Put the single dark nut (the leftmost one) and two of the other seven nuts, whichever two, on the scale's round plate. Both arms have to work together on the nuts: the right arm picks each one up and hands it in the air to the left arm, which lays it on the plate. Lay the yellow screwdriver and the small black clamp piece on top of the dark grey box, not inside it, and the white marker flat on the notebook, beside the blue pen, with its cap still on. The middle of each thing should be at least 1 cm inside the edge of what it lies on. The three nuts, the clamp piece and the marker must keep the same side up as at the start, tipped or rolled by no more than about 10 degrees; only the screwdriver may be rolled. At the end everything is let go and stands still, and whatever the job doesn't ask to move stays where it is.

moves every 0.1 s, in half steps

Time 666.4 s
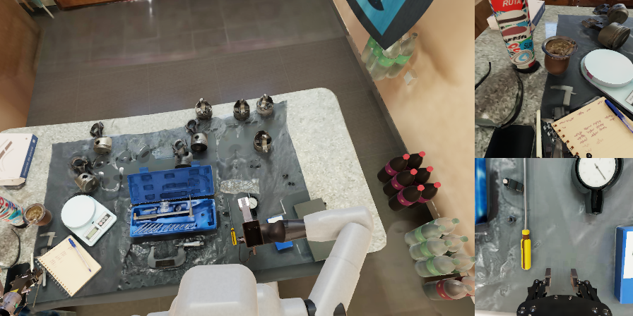C564 R510808309497599514598500520030e588720302 L299803279481570569596500528016e381735199

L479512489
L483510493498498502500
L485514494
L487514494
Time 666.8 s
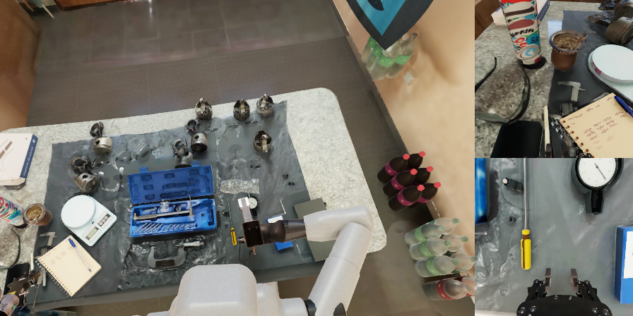C564 R510808309497599514598500520030e587719302 L296805277479571568596500529016e380735202

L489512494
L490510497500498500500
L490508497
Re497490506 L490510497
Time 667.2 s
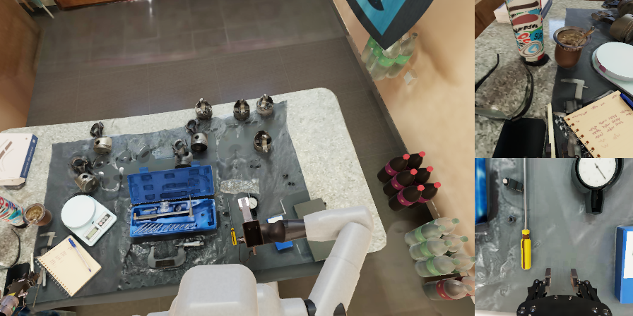C564 R510808309497599514598500520030e587719303 L294807276479571568596500529016e379736204

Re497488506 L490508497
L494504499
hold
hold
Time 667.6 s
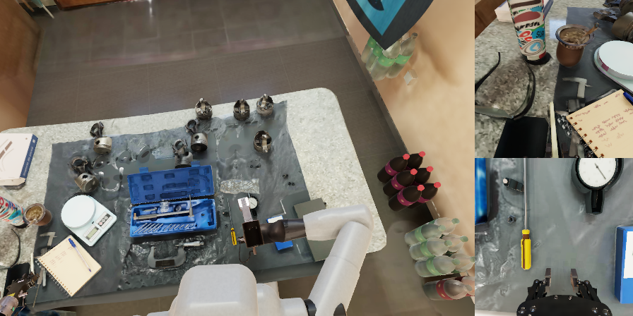C564 R510808309497599514598500520030e586718303 L293808276479571568596500530016e378736206

hold
R475500504502502500500 L497518504500496500500
R450500511506504501500 L497536508500490500500
R437500515510504501500 L499536508500494498500
R439500515510504503500 L501528504
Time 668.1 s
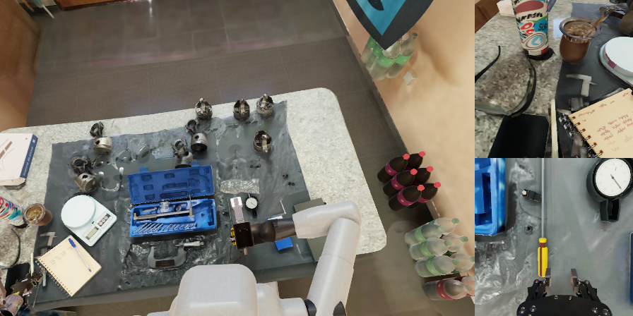C564 R500808311497598519598500517030e579720307 L293814277477571567594500533016e379738208

R460500508506502503500 L497514504
R474508514504502501500 L499504504
R478516523
R478518523502502500500
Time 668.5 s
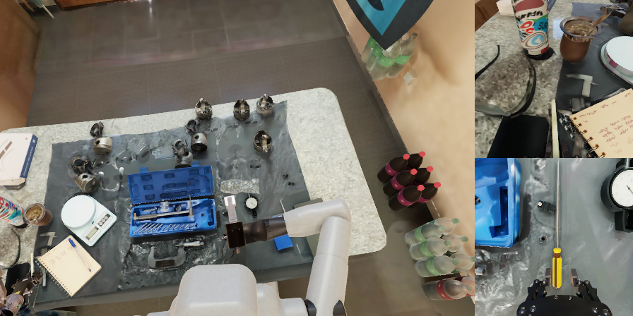C564 R495810314497598521599500516030e573722309 L293815278477571567594500533016e378739210

R486512516
R493512509
R497514510
R501516508
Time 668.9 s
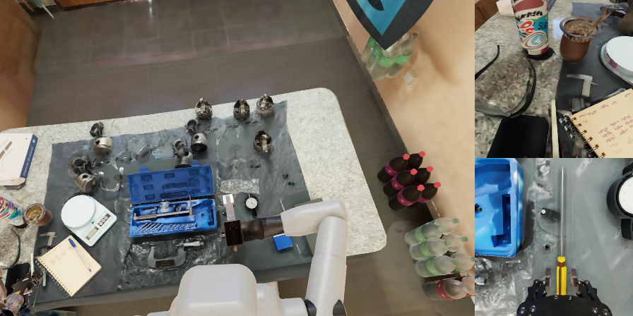C564 R493812316496598522599501515030e571723309 L293815278477571567594500533016e378739210

R501512504
R502512502
R499514504
R501518504e501518494
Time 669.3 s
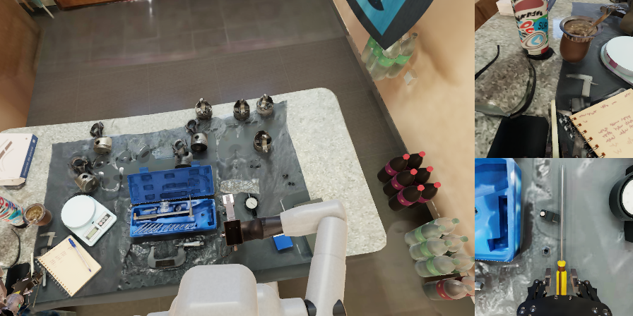C564 R493814317496598522599500516030e571724309 L293815278477571567594500533016e378739210

R502512502e501516494
R502504498
hold
hold
hold
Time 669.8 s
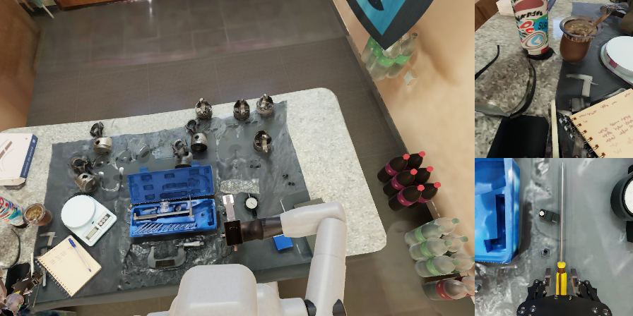C564 R493815317496598521599500516030e571726308 L293815278477571567594500533016e378739210

R502500502502500500469 L500502498500498500489
R500500502502500500469 L500502498500498500489
R500502500500500500481 L500500500500500500494
R500502500500500500485
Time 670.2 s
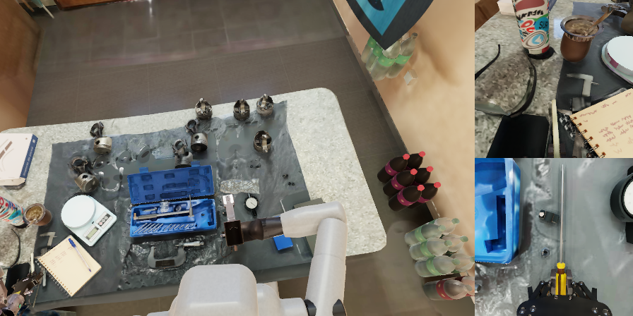C564 R493815317496597522599500516015e571726308 L293815277476571567594500533010e379739209

R500502500500500500485
R500500500500500500485
R510466499 L506468501
R520430499 L512436502500498500491
R536424503 L533442511502496502491
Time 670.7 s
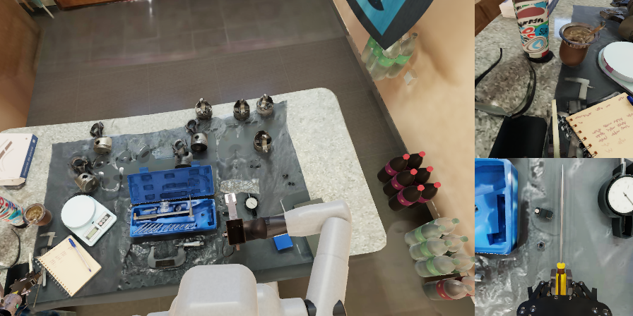C564 R496808316497598521599500516015e575723308 L295809277476571566594500535009e380737203

R550442503 L554468516502494502491
R536470501 L543488510
R540482502 L540488514502490502491
R557484498 L550490517502480502491
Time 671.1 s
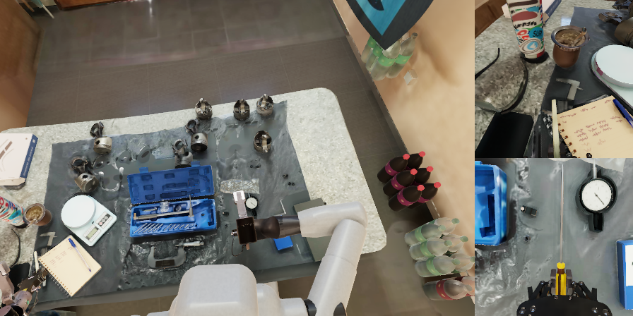C564 R505802316496598522599500516015e585718304 L304807279470572563591501543009e388740194

R573488498 L572490522502482500491
R571492496 L570488522502482500491
R573496496500498498490 L569488524504482501491
R573496496 L569490526506482501491
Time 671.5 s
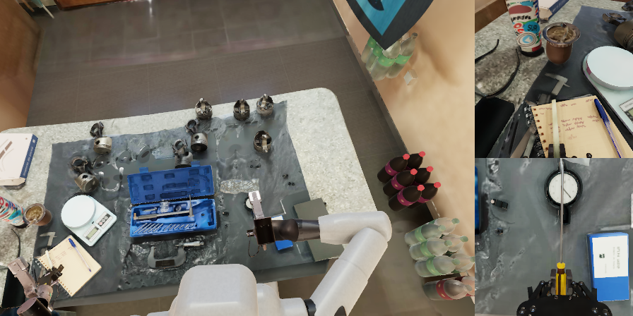C564 R520801315496598522599500517015e598714295 L318807281461572557583501555009e400749189

R573496496 L569492526504482501491
R574498494502498500490 L569494526504480501491
R574498494 L569496526504484501491
R574498492 L567502526504490501491
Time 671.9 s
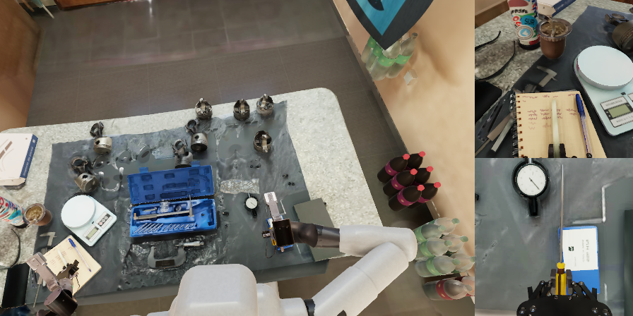C564 R534801314496597522598500518015e610710283 L331808284454572552576501565009e412757189

R573498496 L538500518
R573498496 L512496512
R574498494500500500490 L497492506
R574498494 L497492504
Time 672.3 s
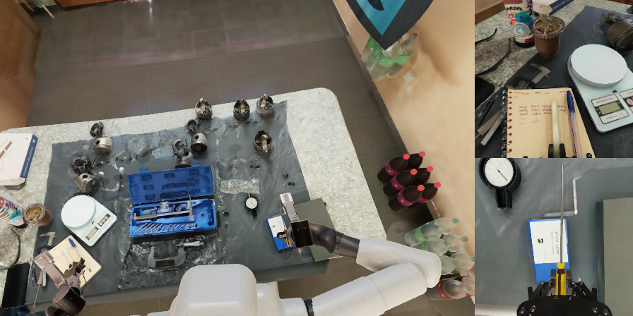C564 R549801313496597522598500518015e618707267 L335808286453571552575501566009e416759190

R574498494 L497492504
R574498494500500500490 L497494504
R574498494 L498494502
R577498497 L498496502
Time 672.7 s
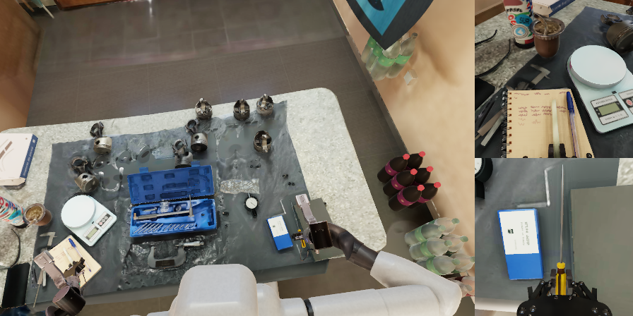C564 R563801312495597522598501519015e622704252 L335808286453571552575501566009e416759190

R575498497500500498490
R575498499
R546498501
R542498502
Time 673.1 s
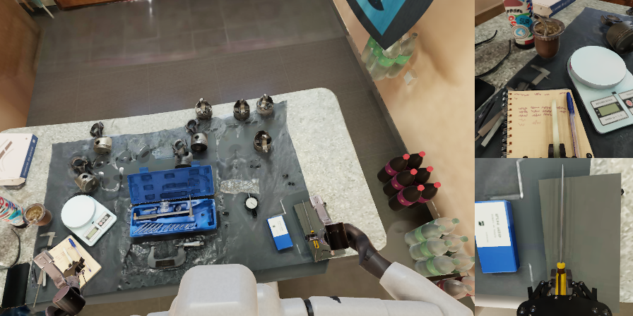C564 R574801311495598522598500520015e623702241 L334808286453571553575501566009e416759190

R542498500
R549498499
R528498500e498486486
R524502501500498500490e499486494
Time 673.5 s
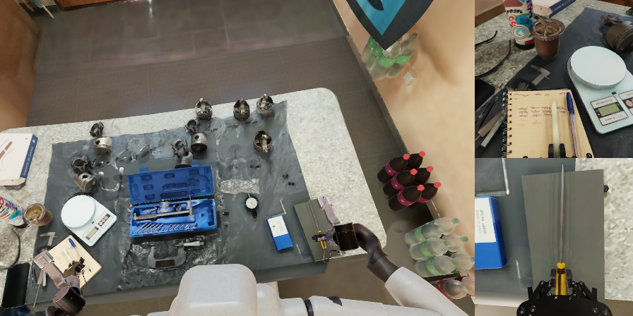C564 R581801311495597522598500520015e623701237 L334808286453571553575501566009e416759190

R524506499
R527504498
R520502499
R516502498
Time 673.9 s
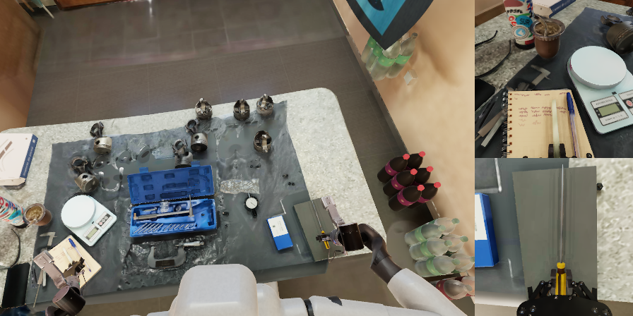C564 R585802311495597522598501521015e622700235 L334808286453571553575501566009e416759190

R516502498
R516502498
R516502498
R512502498
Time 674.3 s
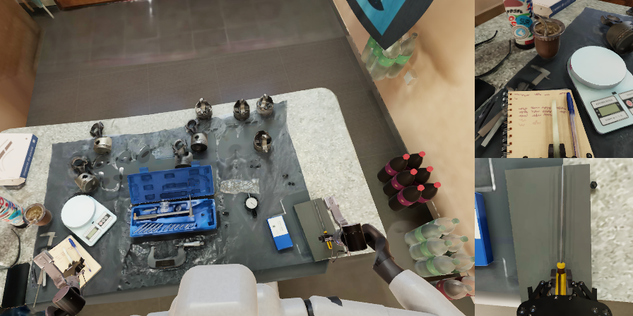C564 R587802311495597522598501521015e622699234 L334808286453571553575501566009e416759190

R506500499 Le495494495
Le495494495
hold
hold
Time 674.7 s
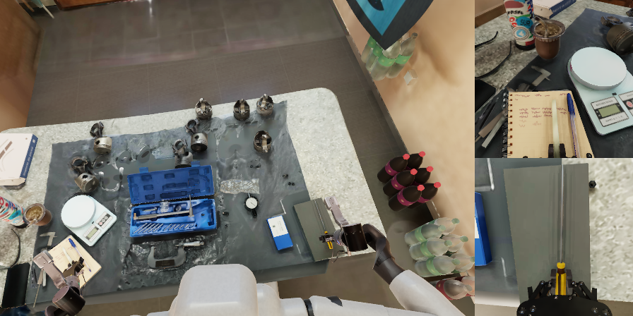C564 R588802311495597522598500521015e622699234 L334807286453571553575501566009e415759190

hold
hold
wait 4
R500510500 L500510500
R500520500 L500520500
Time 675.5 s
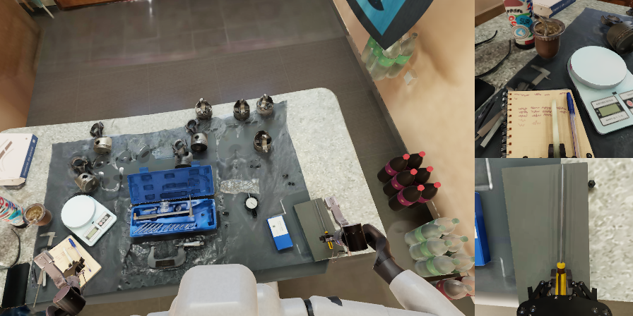C564 R588803311495597522598500521015e622699235 L334809286453571553575501566009e415759189

R500522498 L502522498
R498518498 L502516500
R498510500500500500515 L500508500500500498514
R498506500500500500515 L500504500502500498510
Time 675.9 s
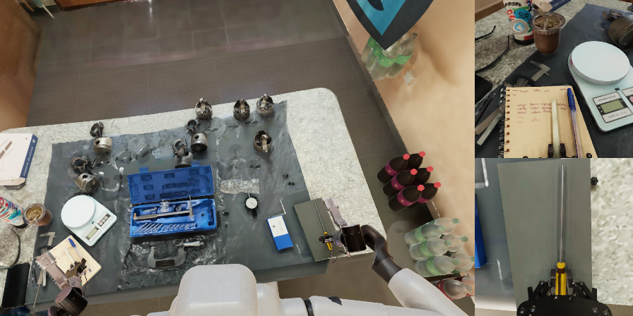C564 R588806311495598522598500521021e622700236 L334812286453571553575500566014e415759190

R498504500500500500513 L500500502502500500508
hold
hold
hold
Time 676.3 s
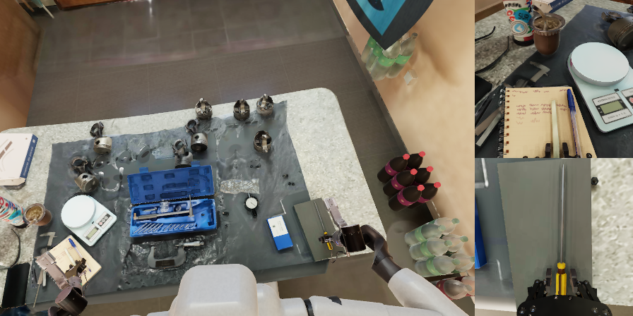C564 R588806311496598522598500521029e622700236 L334811286453571553575500566018e415759189

hold
R492470501502498500493 L509466505500504500500
R484438502502496502493 L521432511500508500500
R462444509506494503495 L531424521502514500500
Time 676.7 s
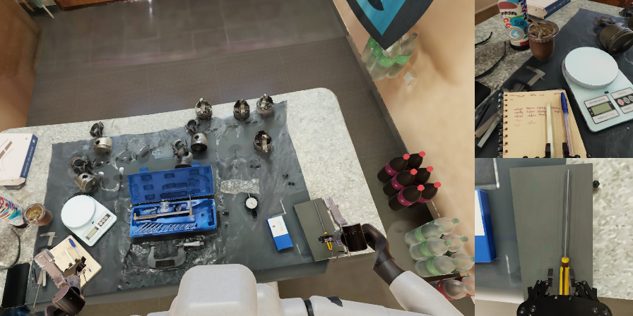C564 R586800310494597522598501522023e622699234 L337804287456571555577499563018e415758188

R447468515508494503500 L541436526502518500500
R456486508504494503500 L530462518502512500500
R454490510509484507500 L534474519502512500500
R440492511514476512500 L547478525502516500500e486478484
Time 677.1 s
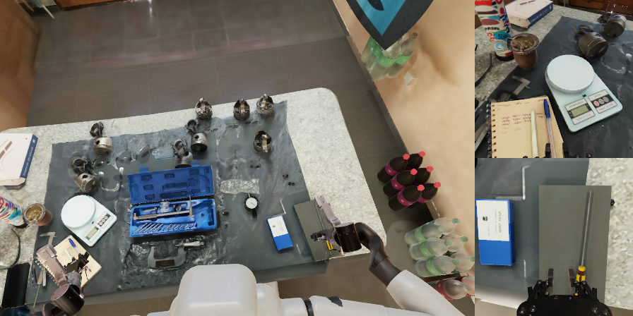C564 R576797313488596527595503530023e622700235 L345796292461570560583498556018e413755186

R430496506512476514500 L556480530502528500500e471460474
R429498504510476512500 L555486528502536500500
R428500506510478512500e502496529 L555494526502538500500
R426500506510478512500e501498533 L557498528502538500500
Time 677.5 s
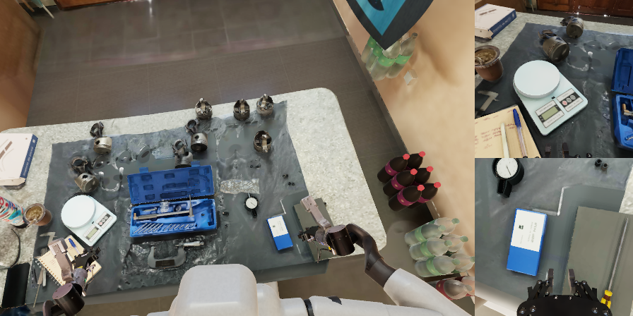C564 R564796315477592532590507544023e623700237 L355794297475568569593497537018e408748182

R429502504509478509500 L560502529500536500500
R427500504509478509500 L560502529500536500500
R426500506510478512500 L562502531502536498500
R427500504510478512500 L560502531502534498500
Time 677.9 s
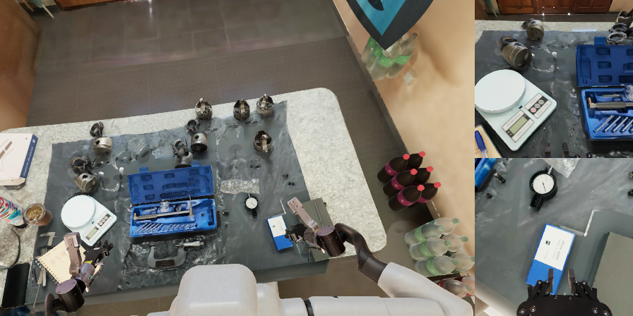C564 R548796317464587535580510559023e623702245 L369793305497567574600495509018e400741182

R429500504511480510500 L562502531502534500500
R428500506511480510500 L562502531502536500500
R429500504508478511500 L562502531502536498500
R430500506508478511500 L560502531502536498500
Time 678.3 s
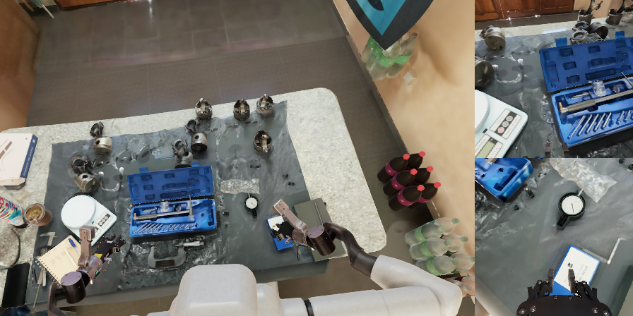C564 R534796318453581535570510571023e622705253 L382794311516565574598495483018e392738187

R432502508511478510500 L562500533504536501500
R430502506511478510500 L562500533504534501500
R429506504510478512500 L562500533502534498500
R428508506512476512500 L562498535502536498500
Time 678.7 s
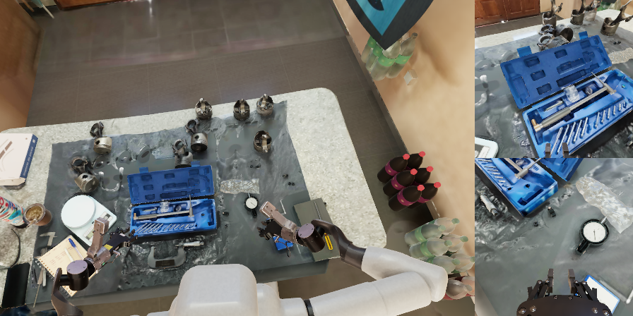C564 R521796320443575534559509580023e620709262 L393794317532564570593494463018e385735193

R433514504511478510500 L560498535504536501500
R433516504509480509500e480540542 L560498535504536501500
R433520504509480509500e476546541 L562500533504536501500
R434522507508482511500 L562498535504536501500e470496570
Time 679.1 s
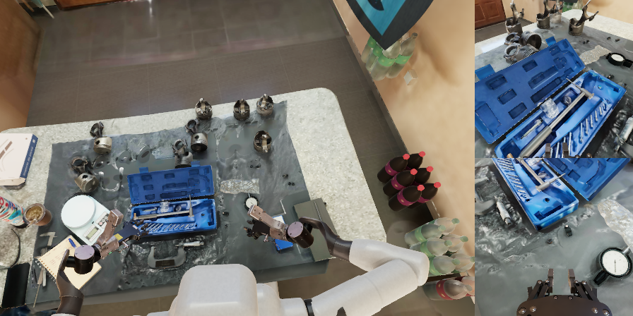C564 R506799321432567529544506590023e615717272 L408794324551562560578495438018e376733207

R437528505510478512500 L560496535504536499500e475502573
R439532505512476512500 L557494537504534499500
R447540502511480510500 L557496537504534501500
R455544504509482507500 L559494537506534501500
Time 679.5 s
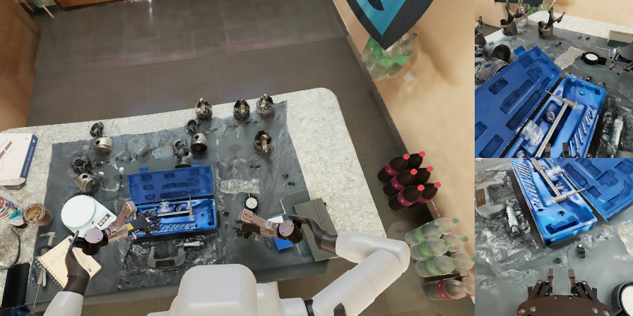C564 R494805323422559524530500596023e609724280 L420795329565560546560496420018e374736222

R476530501503490505500 L561490541506534499500
R494512499 L561492539505534497500
L538490530505520497500
L532492527504516499500
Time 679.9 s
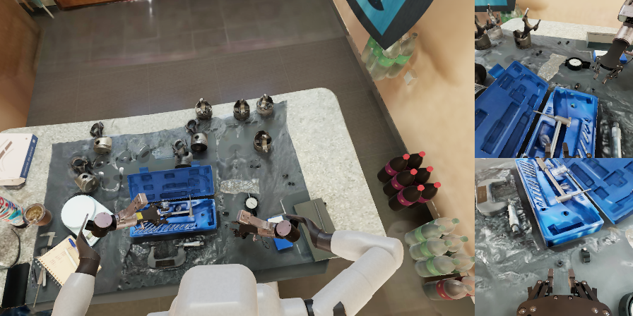C564 R492808323421557522527500596023e606727282 L430794335574559534543498410018e377743234

L533498521502520500500
L537494522502520498500
L524494518504512499500
L518496513502510498500e500490530
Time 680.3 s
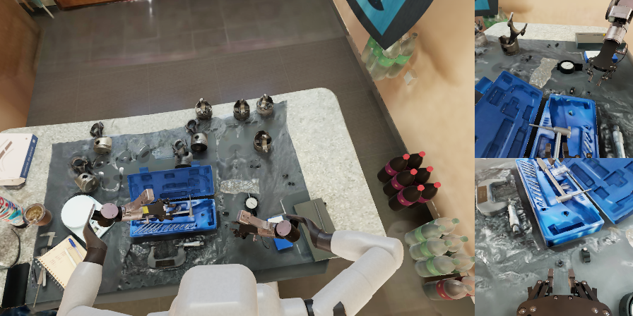C564 R492808323421557522527500596023e606727282 L436794338578558526532499405018e380746242

L519498511500510500500e497486532
L512498512502510502500
L513498510502510500500
L513500508502508498500
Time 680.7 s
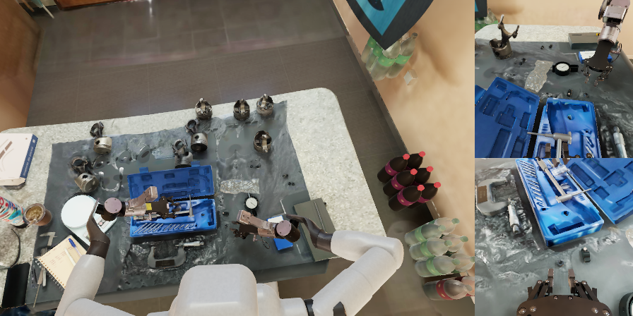C564 R492808323421557522527500596023e606727282 L438794340579558521526499404018e380745247

L513498508502506498500e499488522
L513498506500508500500e495484521
L505500505500506502500
L501498504
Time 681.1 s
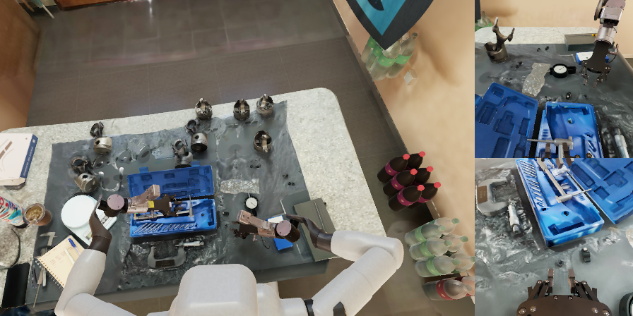C564 R492808323421557522527500596023e606727282 L441793341580557518522500402018e380743251

hold
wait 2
R485508506
R472512510
R470514512500502500500
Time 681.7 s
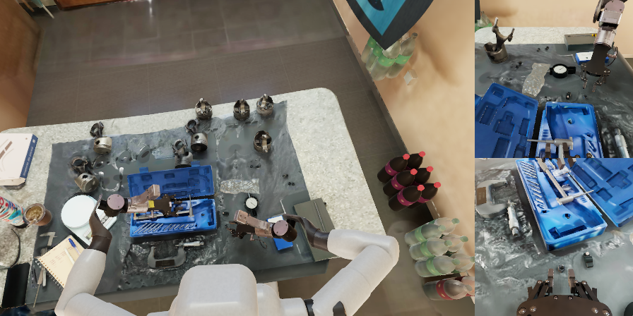C564 R489809323421557522527500596023e604728284 L441793341580557518522500402018e380743251

R484510510
R489510506
R491512509
R489512508
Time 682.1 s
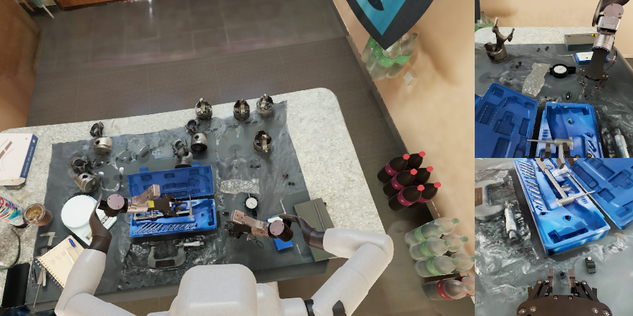C564 R486811324421557522527500596023e601731286 L441793341580557518522500402018e380743251

R491510509500504498500
R493510507
R495514503
R497514506
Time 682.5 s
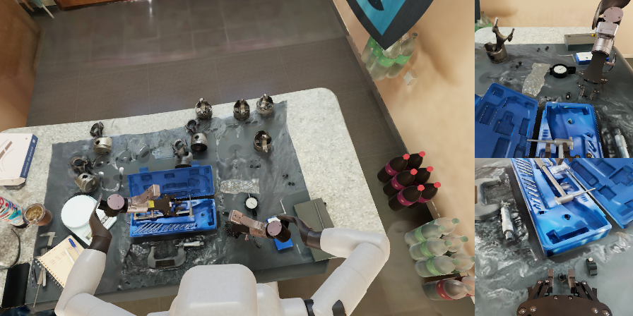C564 R485814325422558523528500596023e600732287 L441793341580557518522500402018e380743251

R497506506
R499502504
hold
hold
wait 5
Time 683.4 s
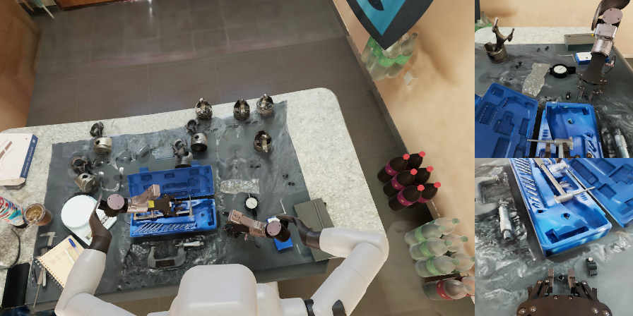C564 R485814325422558523529500596023e599733287 L441793341580557518522500402018e380743251

R500498502500500500483
R500498500500500500483
R500500500500500500490
R500500500
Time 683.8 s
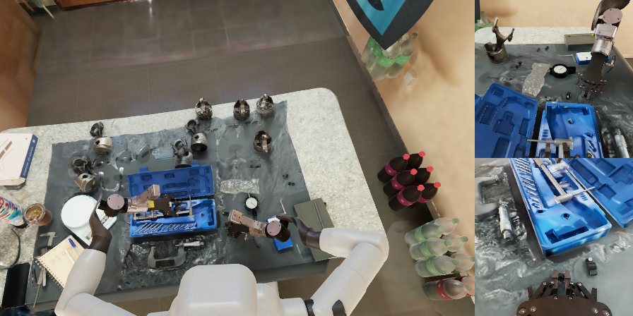C564 R485814325422558523529500596010e599733287 L441793341580557518522500402018e380743251

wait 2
R496470501
R493440503500498500490
R493434507
R478442513502492500491
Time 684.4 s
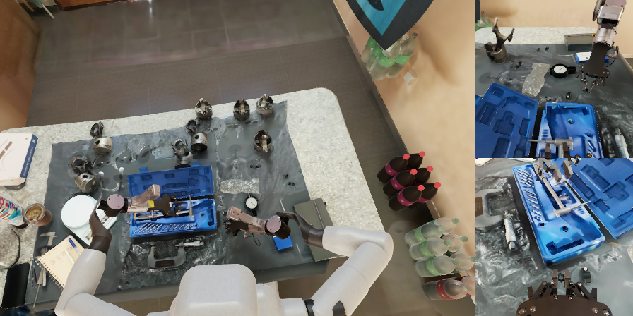C564 R483805326421558522527500596010e601729287 L441793341580557518522500402018e380743251

R463446517500488500491 Le489482505
R461448521502488500491 Le487478506
R458460524502490500491
R450466527500490500491e466508527
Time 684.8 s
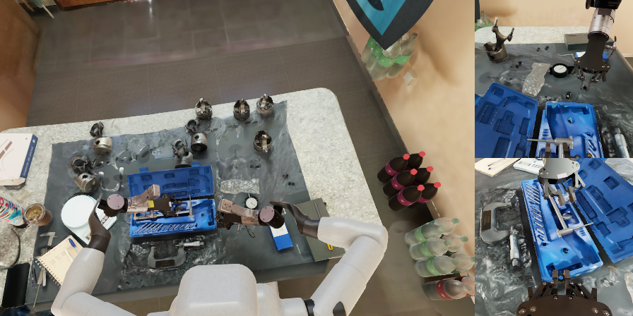C564 R476796329420557516520500598010e598727292 L441793341580558518522500402018e379741252

R441470530500482500491e452510538
R439476532500474500491
R438484536502472498491
R436486537502474498491 Le491480505
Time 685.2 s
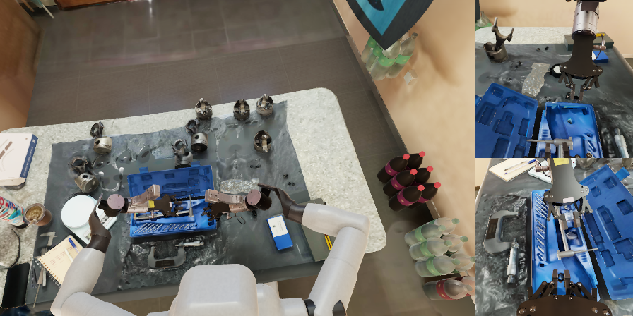C564 R463791334418558500501501600010e585727301 L441793341580557518522500402018e379740252

R460490525502484500491 Le489480506
R467494521502488500491
R465498519500484500491
R459496518502484500491
